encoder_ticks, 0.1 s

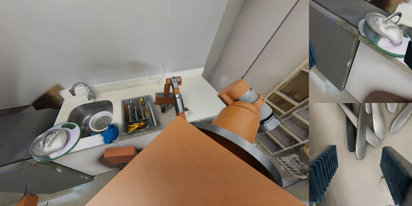R joints 117 -80 -63 -99 -6 120 12, 398 -512 79, 10 -9 -99, -70 -72 0, 44. L joints -66 -94 100 -130 15 38 -24, 467 383 147, 93 -1 -36, 9 -96 27, 88. Torso joints 319. Base. Head -45 48. Camera 41 -42 765, 48 -47 -74, -71 -71 -1
3379,1140,1331,922,1975,3411,2183,44,1299,975,3187,570,2220,2480,1778,88,319,0,0,2048,1536,2594

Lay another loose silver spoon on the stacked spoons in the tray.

3362,1134,1330,925,1976,3388,2186,43,1299,975,3187,570,2220,2480,1778,88,319,0,0,2047,1536,2594
